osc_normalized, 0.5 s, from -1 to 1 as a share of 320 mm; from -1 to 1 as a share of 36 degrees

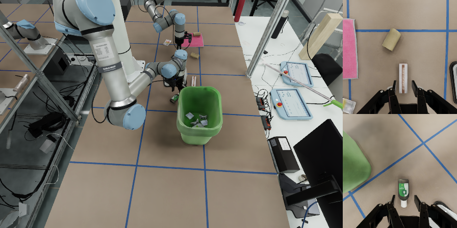R 410 -277 65, -7 -8 -99, -80 60 0, 61. L 416 169 62, 0 0 -100, 0 -100 0, 49. Camera 425 -1125 1021, -4 57 -82, 100 5 -1

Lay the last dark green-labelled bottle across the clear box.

[-0.002, -0.003, -0.018, 0.000, 0.000, 0.000, -0.38, 0.000, 0.000, 0.000, 0.000, 0.000, 0.000, -0.12]
